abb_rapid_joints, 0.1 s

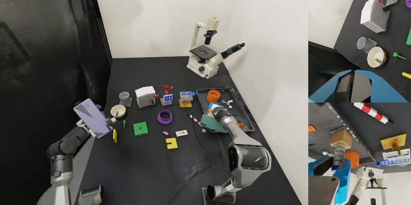R joints -3 92 -61 -31 25 2, 497 -402 115, 65 -32 -68, 45 89 1, 28. L joints 17 54 -60 -32 51 -131, 330 258 270, 87 -15 -47, -49 -43 -76, 52. Camera -112 -6 858, 66 1 -75, 1 -100 -1
T_ROB_R: MoveAbsJ [-3.1,91.8,-60.9,-30.9,24.9,1.7], vmax, fine, tool0;
T_ROB_R: g_MoveTo 28.2;
T_ROB_L: MoveAbsJ [17.2,53.9,-59.8,-32.3,50.9,-130.5], vmax, fine, tool0;
T_ROB_L: g_MoveTo 52.2;

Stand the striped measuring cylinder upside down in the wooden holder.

T_ROB_R: MoveAbsJ [-3.2,93.7,-59.5,-33.1,22.7,4.5], vmax, fine, tool0;
T_ROB_R: g_MoveTo 17.6;
T_ROB_L: g_MoveTo 53.1;
